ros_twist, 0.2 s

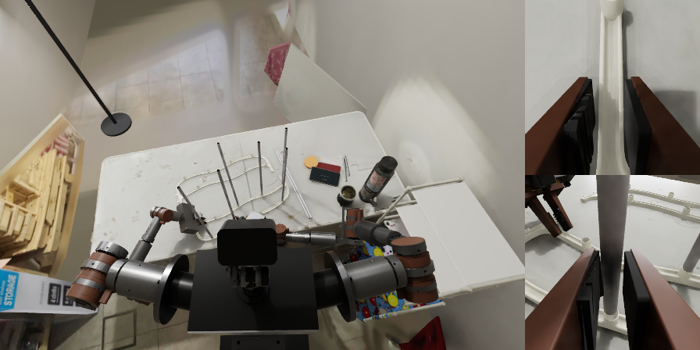R 368 121 84, 54 76 -36, 82 -58 0, 12. L 389 307 23, 18 -54 -83, -95 -30 -1, 15. Camera -151 -38 1366, 52 2 -85, -1 -100 -3

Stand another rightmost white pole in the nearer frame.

right_twist: {linear: {x: 0.000, y: 0.000, z: -0.016}, angular: {x: 0.00, y: 0.00, z: 0.00}}
right_gripper: {position: 0.006}
left_twist: {linear: {x: 0.000, y: 0.000, z: 0.000}, angular: {x: 0.00, y: 0.00, z: 0.00}}
left_gripper: {position: 0.008}
